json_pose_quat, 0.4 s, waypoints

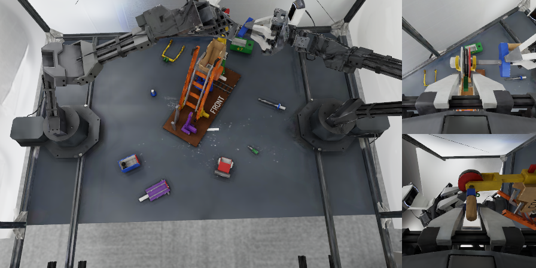R 200 -150 313, 30 95 1, 1 0 -100, 20. L 216 -62 325, 57 -33 -75, -53 -85 -3, 16. Camera -319 -13 968, 30 1 -95, -2 -100 -1
{"right": {"position": [0.200, -0.150, 0.313], "rotation": [0.701, -0.697, 0.105, -0.110], "gripper": 0.020}, "left": {"position": [0.216, -0.062, 0.325], "rotation": [0.085, 0.899, -0.261, 0.341], "gripper": 0.016}}

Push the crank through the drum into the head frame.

{"right": {"position": [0.205, -0.141, 0.314], "rotation": [0.702, -0.696, 0.104, -0.109], "gripper": 0.000}, "left": {"rotation": [0.084, 0.899, -0.263, 0.341], "gripper": 0.000}}
